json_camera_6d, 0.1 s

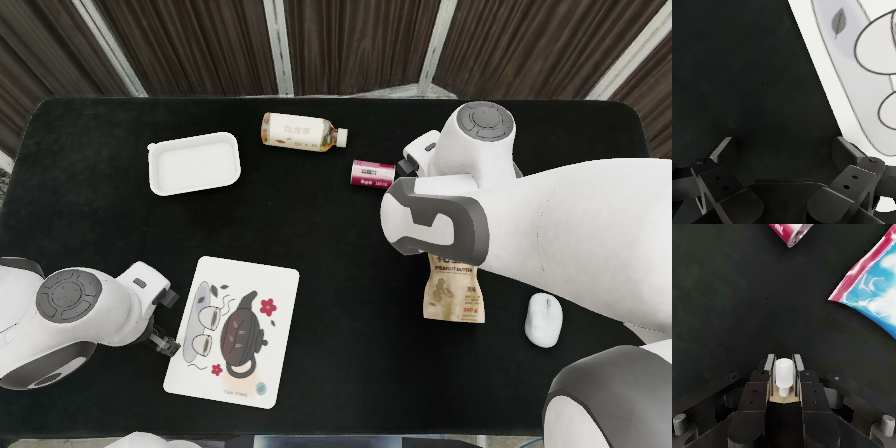R 181 -7 847, 0 36 93, 82 -54 21, 16. L -351 202 847, -8 35 93, 83 53 -13, 85. Camera 872, 1 -37 -93
{"right": {"position": [0.181, -0.007, 0.847], "rotation": [-0.578, -0.761, 0.295, 0.816, -0.538, 0.211], "gripper": 0.016}, "left": {"position": [-0.351, 0.202, 0.847], "rotation": [0.546, -0.767, 0.337, 0.834, 0.535, -0.134], "gripper": 0.085}}

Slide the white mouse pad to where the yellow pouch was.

{"right": {"position": [0.181, -0.007, 0.847], "rotation": [-0.576, -0.762, 0.295, 0.817, -0.536, 0.211], "gripper": 0.000}, "left": {"position": [-0.341, 0.203, 0.847], "rotation": [0.535, -0.775, 0.337, 0.841, 0.525, -0.127], "gripper": 0.085}}
